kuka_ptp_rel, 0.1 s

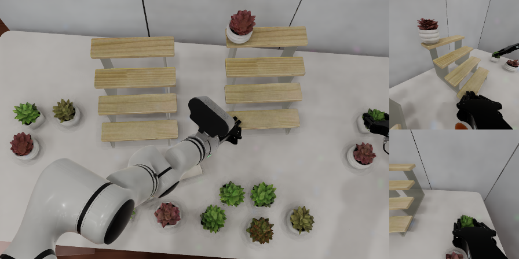R joints 49 93 -102 39 -31 -54 68, 460 -493 61, 71 0 -71, 0 -100 0, 43. L joints -92 -129 46 -37 25 24 -10, 453 -124 56, 55 -54 -64, -70 -71 0, 7. Camera 150 -3 850, 34 -2 -94, -1 -100 2

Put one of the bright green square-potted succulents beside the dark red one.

R: PTP_REL {A1 0.10, A2 0.04, A3 0.01, A4 0.07, A5 0.02, A6 0.03, A7 -0.03}
R: GRIP(0.0)
L: PTP_REL {A1 0.17, A2 -0.05, A3 -0.06, A4 0.44, A5 0.37, A6 -0.32, A7 -0.12}
L: GRIP(6.9)
